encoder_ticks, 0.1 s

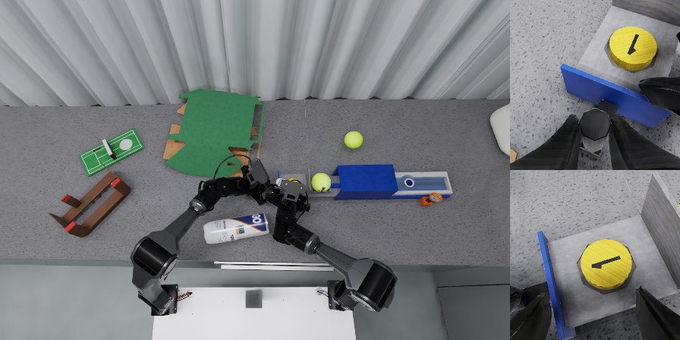R joints 54 86 -60 -49 57 96, 318 -129 74, 67 -16 -73, -28 -96 -5, 60. L joints -36 106 -79 -48 32 64, 357 -59 64, 31 -67 -67, -91 -41 0, 20. Camera -1 -4 1056, 38 -1 -92, -3 -100 0
2663,3027,1363,1490,2698,3143,60,1642,3255,1149,1504,2412,2771,20

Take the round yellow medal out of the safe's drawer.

2643,3050,1361,1421,2721,3159,60,1642,3255,1149,1504,2412,2771,0
